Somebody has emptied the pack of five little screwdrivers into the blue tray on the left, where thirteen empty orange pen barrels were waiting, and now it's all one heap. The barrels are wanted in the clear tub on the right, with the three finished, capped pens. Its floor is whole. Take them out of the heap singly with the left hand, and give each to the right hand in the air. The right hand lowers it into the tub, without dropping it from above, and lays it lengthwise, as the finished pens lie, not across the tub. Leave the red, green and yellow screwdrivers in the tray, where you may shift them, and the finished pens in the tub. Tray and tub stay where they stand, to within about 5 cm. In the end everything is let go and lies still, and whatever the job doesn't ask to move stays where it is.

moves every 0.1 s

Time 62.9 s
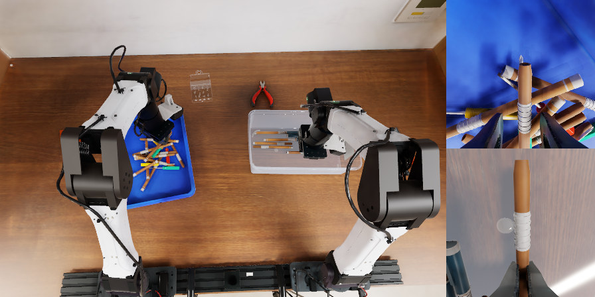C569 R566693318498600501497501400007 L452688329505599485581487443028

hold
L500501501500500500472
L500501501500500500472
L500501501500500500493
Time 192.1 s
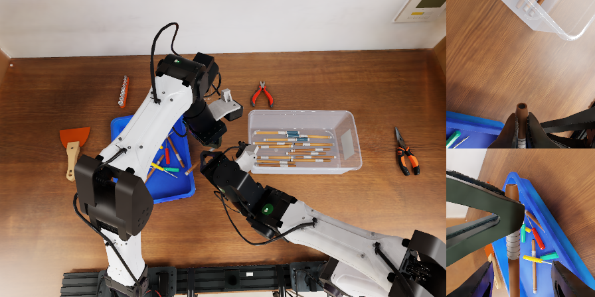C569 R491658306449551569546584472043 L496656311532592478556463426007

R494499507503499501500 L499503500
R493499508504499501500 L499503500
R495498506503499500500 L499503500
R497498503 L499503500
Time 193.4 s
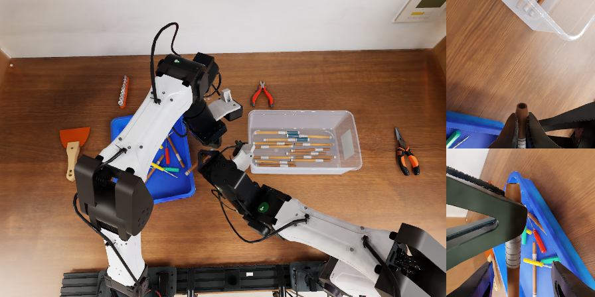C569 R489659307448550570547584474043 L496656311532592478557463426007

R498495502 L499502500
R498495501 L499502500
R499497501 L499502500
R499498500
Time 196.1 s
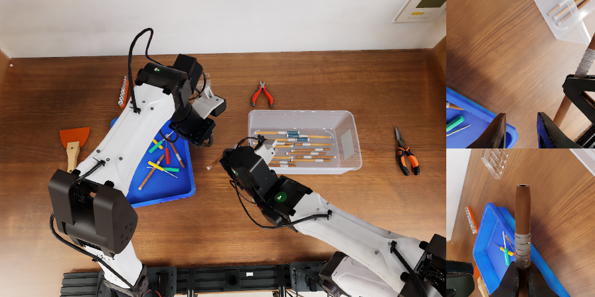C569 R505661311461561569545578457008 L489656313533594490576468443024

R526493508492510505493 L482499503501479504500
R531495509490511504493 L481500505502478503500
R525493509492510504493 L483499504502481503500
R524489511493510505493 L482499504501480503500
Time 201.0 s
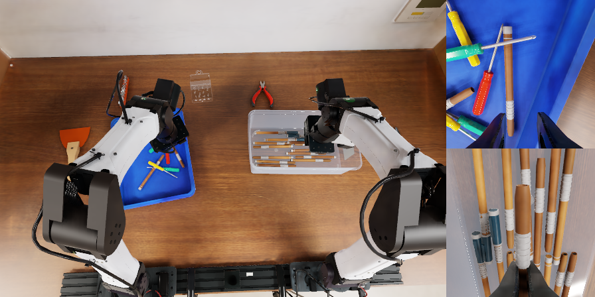C569 R566680321497599514497514401008 L465680324504599512589491546024

R500523492492500500493 L499535498492501503500
R500522492493500500493 L499532497493501502500
R500518493494500500493 L499527496493501502500
R500514494495500500493 L499525494493501502500
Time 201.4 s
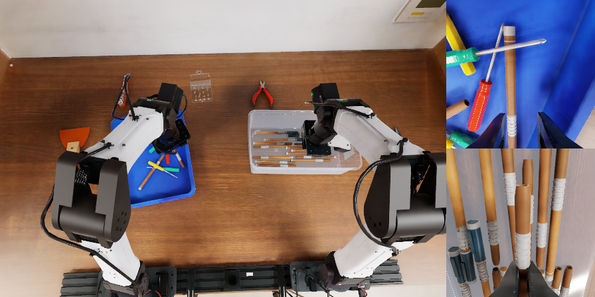C569 R566686319497600507497507400008 L465687324502600508589494546024

R500512494496500500493 L499523494493501502500
R500511495496500500493 L499522494493501501500
R500510495497500500493 L499522494493501501500
R500511495497500500493 L499522494493501501500
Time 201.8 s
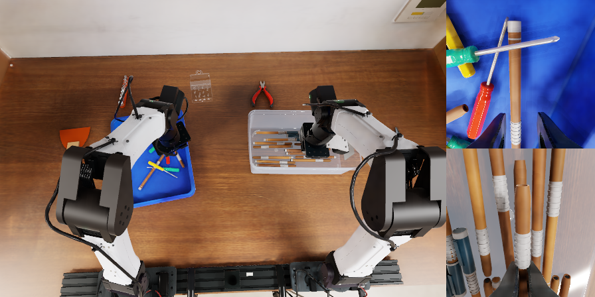C569 R566689318498600504497503400008 L464690323501600505589497546024

R500509495497500500493 L500520494494501501500
R500507496 L500516495495501501500
R500505497 L500514496496501501500
R500503498 L500514496496501501500
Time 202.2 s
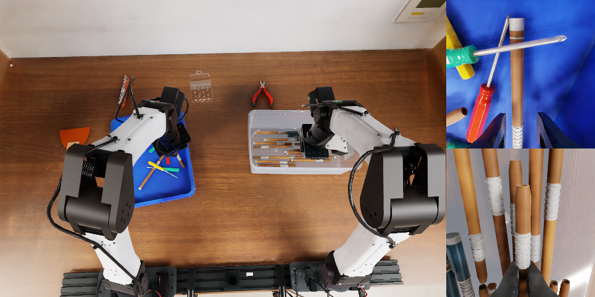C569 R566690317498600502497502400008 L464691322501600504589497546024

R500503498 L500514496496501501500
R500503498 L500514495496501501500
R500503497 L500511496496501501500
R500502497 L501506498
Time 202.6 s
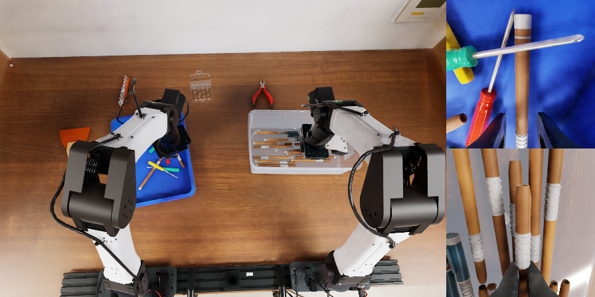C569 R566690317498600502497502400008 L464694322500600501589499546024

R500502498 L501503499
R500502498 L502502499
R500502498 L502502499
R500502498 L501502500
R500502498 L501502501
R500501498 L501502500
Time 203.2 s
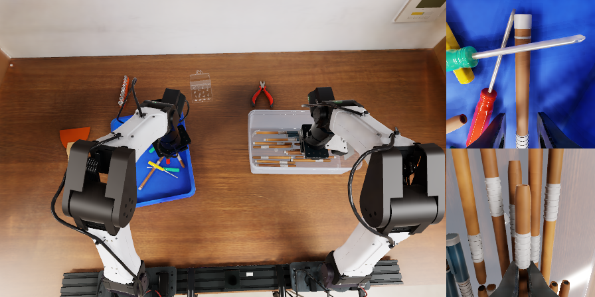C569 R566691317498600502497501400008 L464694322500600500589500546024

R500501498 L501502500
R500501498
R500501498
hold
hold
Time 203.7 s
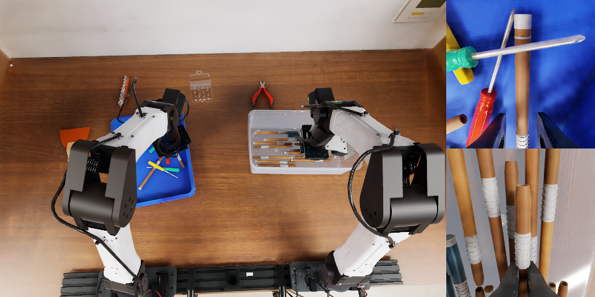C569 R566691317498600501497501400008 L464694322500600500589500546024

hold
hold
R500500500500500500514 L500502500500500499476
R500500500500500500511 L500502500500500499476
R500500500500500500508 L501502499500500499494
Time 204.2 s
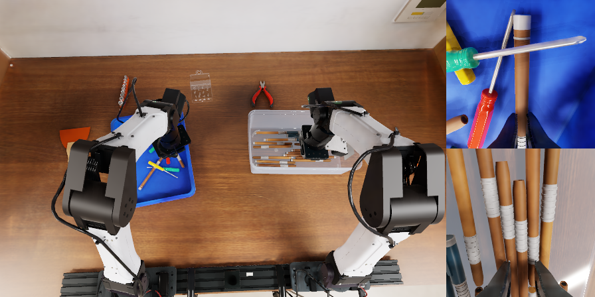C569 R566691317498600501497501400019 L464694322499600500589500546007

L502502499500500499494
L502502499500500499494
L501502499
R500496501501500500500 L500499499498500498494
R500492503503500500500 L500497499495500497494
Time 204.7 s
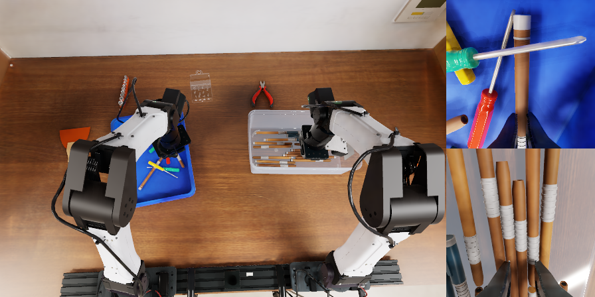C569 R566691316498600501497501400019 L464694322499600499589501546007

R499481506507500501500 L501490500489500493494
R499469509511500501500 L501483503485500490494
R499454513515500501500 L502478503483499487494
R499445515518500501500 L502475503482499486494
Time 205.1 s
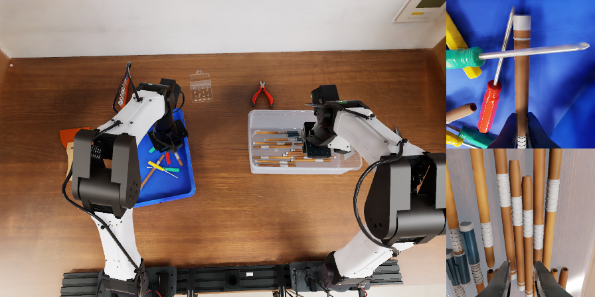C569 R566684318497600509497509400019 L463690320506597478589505546007

R499458511514500501500 L503480505490499489494
R498459508514499501500 L508479503496500490494
R497457506515499501500 L511475497497500491494
R497462505513499501500 L509476496498500493494
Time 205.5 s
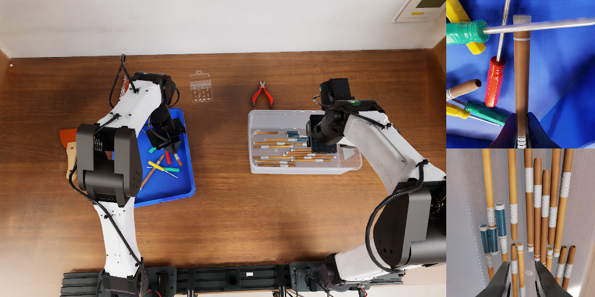C569 R566675320497598520497520402019 L464687318513593466589504546007

R492462504514497501500 L511470496504500495494
R486466500514496502500 L512463492507500496494
R477468495515493502500 L513453491510504495494
R468470492515489502500 L515445495514508494494
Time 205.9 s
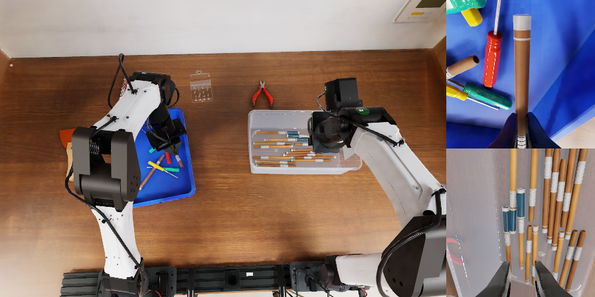C569 R564666321496594534499534406019 L465684316516593466589502546007

R461478487514487502506 L519450497515514492494
R459484485513486502506 L520459495513519490494
R458486483512486502506 L521468493511522490494
R459486483512486501500 L522470493511524489494
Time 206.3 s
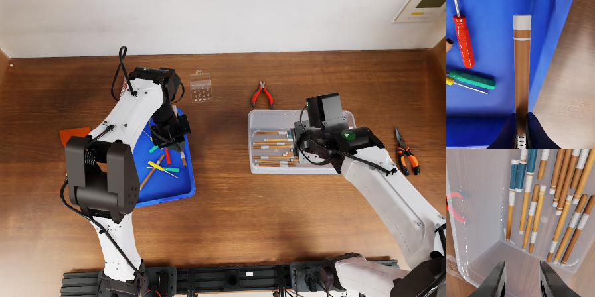C569 R549663317487588546514547413026 L471675316518594473595490528007

R460485483513486501500 L522468494512525489494
R460486483513487501500 L523466495513526488494
R461486483513487501506 L523465496513526488494
R462487483513487501506 L523465496514526488494
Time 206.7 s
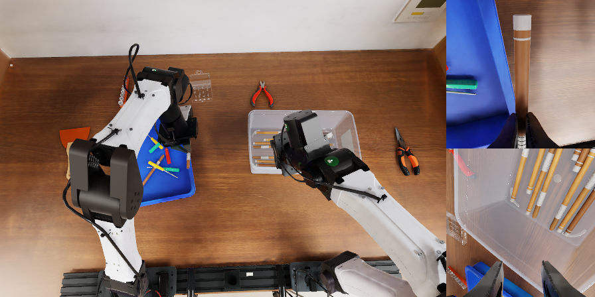C569 R537661313478582553526557422029 L476673314520594473598481506007

R463487483513488501506 L523464497514525488494
R463487483512488501500 L523462497515525487494
R463486484512488501505 L524461498515526487494
R463486484513488501500 L524461499515526487494
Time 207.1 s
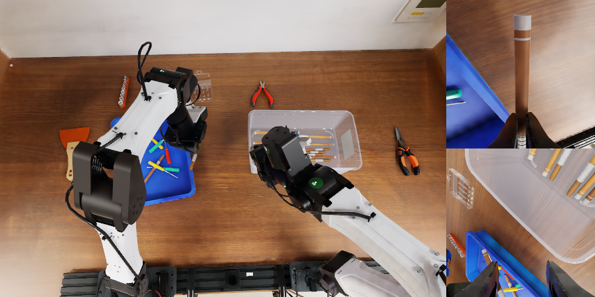C569 R523659308468575558536566434036 L482671312523594473594472481007

R463486483513488501500 L525460500516526486494
R464487483513488501500 L524459499515526486494
R477489489510492500500 L518462500513518489494
R480489490509492500506 L517462500513517489494
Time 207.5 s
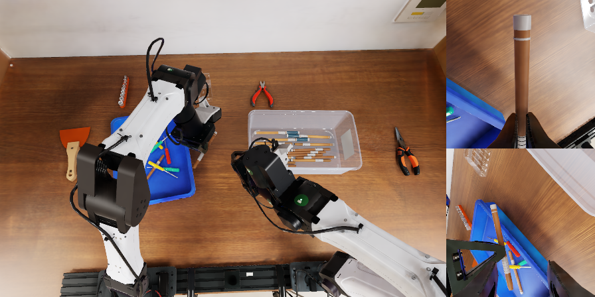C569 R510658304459568561543573447037 L487668312526593473584465458007

R480489491509492500506 L516463499512516489494
R477489489509491500500 L517462499513516489494
R485493492507494499500 L515464500511512491494
R487495493506495498500 L514465499511511491494
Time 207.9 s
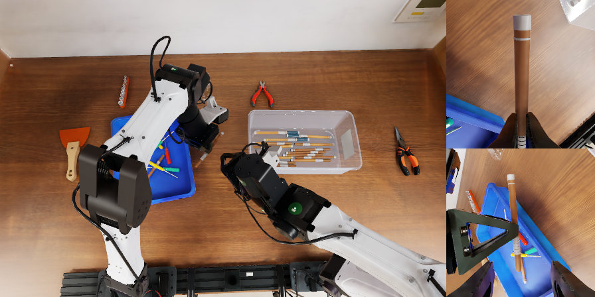C569 R503655301453562563546578457043 L490667312528592474574462445007

R488496494506495498500 L513465500511511491494
R487496494505495499500 L513466499510511491494
R489497495505495499500 L513465500510510492494
R490498495504496499500 L512467499510509492494
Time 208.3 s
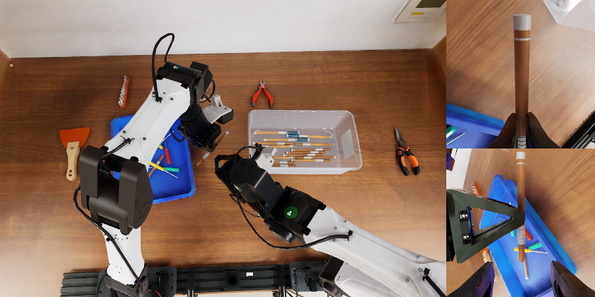C569 R500654300451560563547580462043 L492665312529592474567461437007

R492498495504496498500 L511469499509507493494
R492498495504496498500 L511470498508507493494
R491497495504496499500 L511469499509507493494
R492498495503497499500 L511469499508506493494
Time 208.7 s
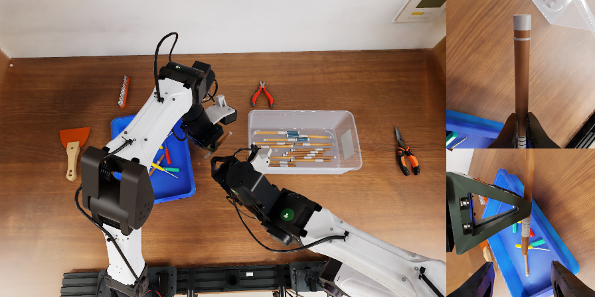C569 R497654300449558563548580465043 L494664312530592474562461432007

R495498496502497499500 L509470499507505493494
R497498497502498499500 L507471499507503494494
R497497498 L507473499506502495494
R497497498 L506473499506502495494
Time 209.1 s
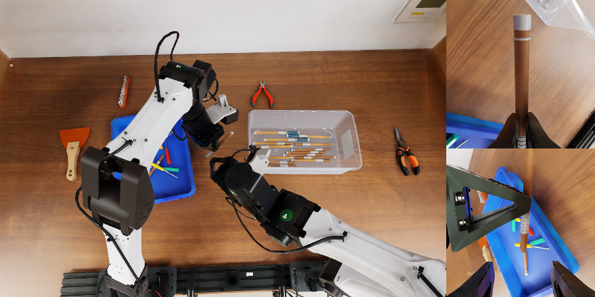C569 R497655299449558563549580466043 L494663312530592474560461431007

R497497498 L506473499506501495494
R498497498 L505476499506501496494
R499497499 L504480499505501497494
R499498500 L502489499503500498494
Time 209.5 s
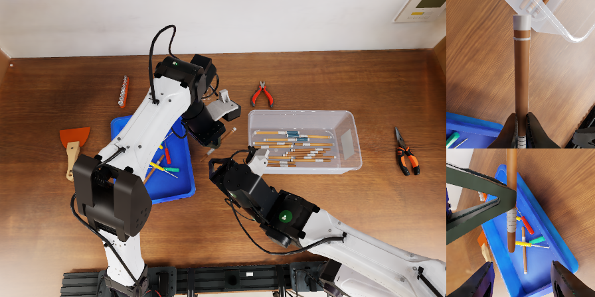C569 R497654299448558563550580467043 L496657312534592479558462428007

R500498500 L500497499
L499502499
L499503499
L499503500
L499503499
L499503499
L499503499
L499503499
L499503499
L499503499
R494500508502500503500 L499503499
R489502514503501505500 L499502499
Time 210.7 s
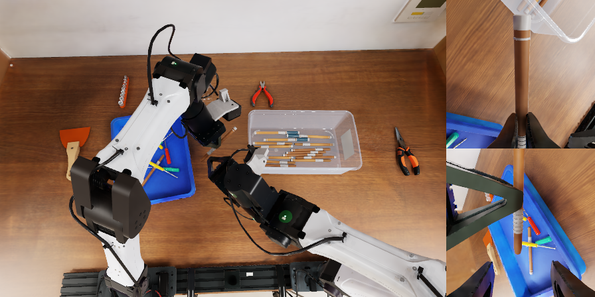C569 R495652300446554565547583470043 L496656311534592479558462428007

R489509516502501503500 L499502499
R493517513499500500500
R495516511
R496514510499500500500
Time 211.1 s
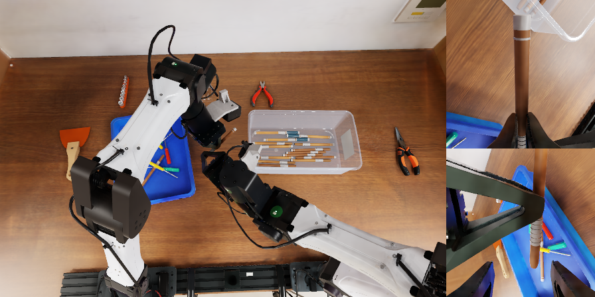C569 R491653304445550567544586472043 L496657311534592478558462428007

R496514509
R497514508499500500500
R497514508
R497515508499500499500
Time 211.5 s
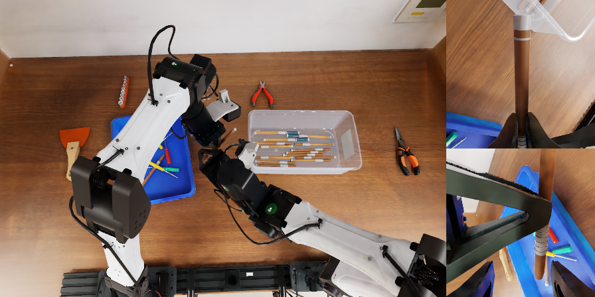C569 R489655306444548568542587474043 L496657311534592478558462428007

R498515508
R500512506
R501511505
R501509504
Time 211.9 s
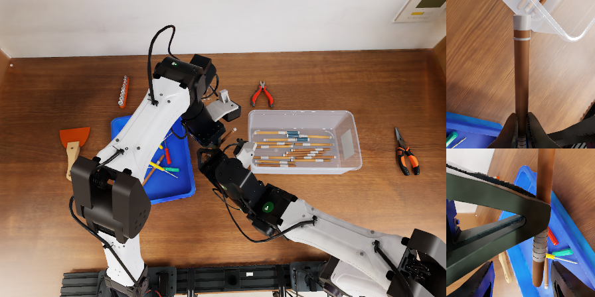C569 R488656307444548568542587474043 L496657311534592478558462428007

R501509504
R502508504
R501508504
R501506503
R501503502
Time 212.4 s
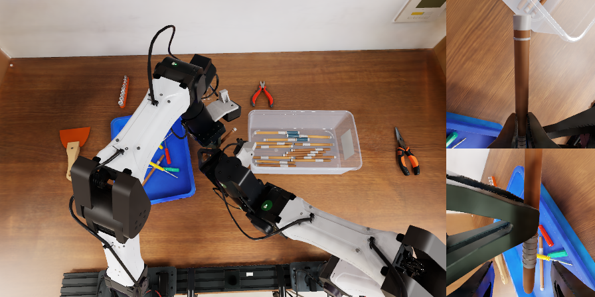C569 R489658307444549567543586473043 L496657311534592479558462428007

hold
hold
hold
R500500501500501500460
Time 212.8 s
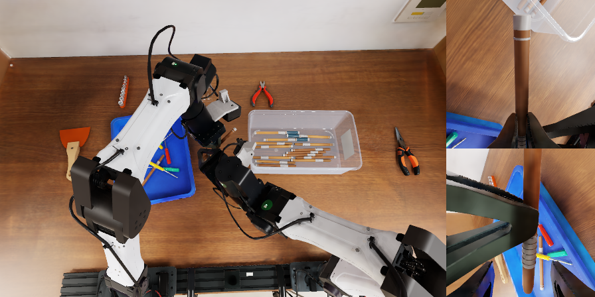C569 R489658307444549567543586472043 L496657311534592479558462428007

R500500501500501500460
R500499501500501500481
R499496501501501501494
R499496501501501501494
R499497501501501501494
R499497501 L501500500500501500518
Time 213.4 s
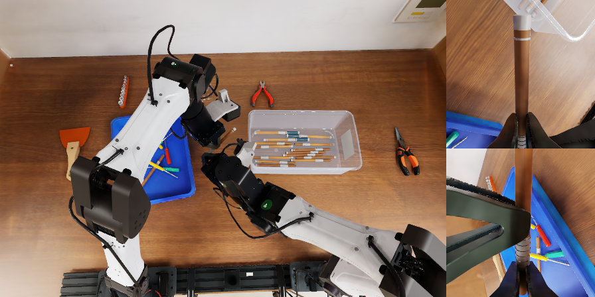C569 R489659307445550567543586472007 L496657311534592479558462428010

R499497501 L501500500500501500518
R500498501 L501500501500501500512
hold
hold
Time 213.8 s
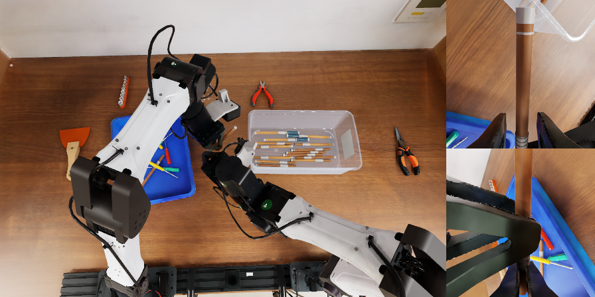C569 R489658308445549568543586472007 L496657311534592479558462428024

hold
L498493503503499499500
L495486505505498498500
R505500500497501500494 L481484504509495500500
R511500501495503499494 L468481503513493501500
R520499503492505500494 L457488499514491505500
R525491506491508502494 L452500497512491508500
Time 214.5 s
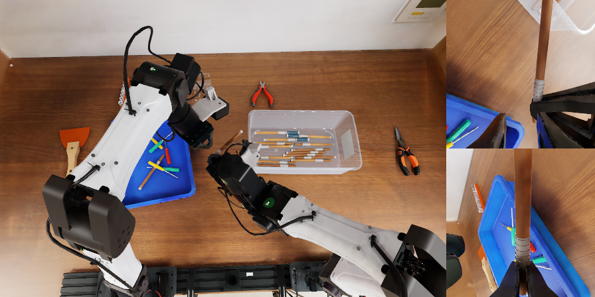C569 R495663307451558566546581463007 L488653311535593491563470428024

R527486507491509503494 L451512494510491511500
R526484507491509504494 L450517494509491512500
R527486507491509504494 L449516494509491512500
R527487507490510504494 L450514494509491512500
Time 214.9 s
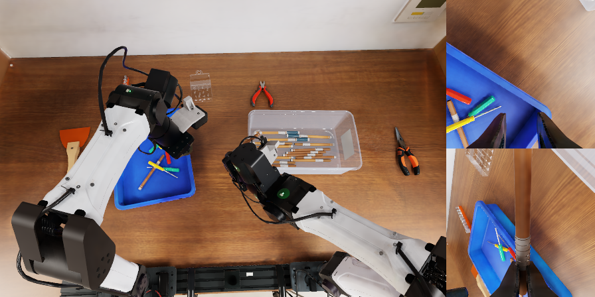C569 R507663309461567563543574448007 L474659310527596502571482432024

R516487505494506504494 L463508495507494510500
R515487506494506504494 L463509495507494510506
R521489505492507503494 L460511496508493510506
R528489506491509502494 L452514493509492512500
